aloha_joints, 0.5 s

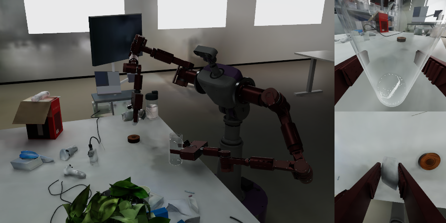R joints 59 61 -14 -91 105 76 83, 615 -208 208, 20 12 -97, -37 -91 -19, 24. L joints 19 45 -14 -112 54 -2 -100, 503 46 89, 36 -92 -18, -93 -36 0, 76. Base. Camera 1475 1298 888, -55 -76 -34, -81 59 0
[0.331, 0.788, -0.237, -1.953, 0.945, -0.041, -1.747, 0.82, 1.029, 1.066, -0.252, -1.589, 1.824, 1.324, 1.446, 0.27, 0.000, 0.000, 0.000]

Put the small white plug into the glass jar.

[0.331, 0.788, -0.237, -1.953, 0.945, -0.041, -1.747, 0.65, 0.990, 1.388, -0.168, -1.323, 2.059, 1.492, 1.823, 0.11, 0.000, 0.000, 0.000]
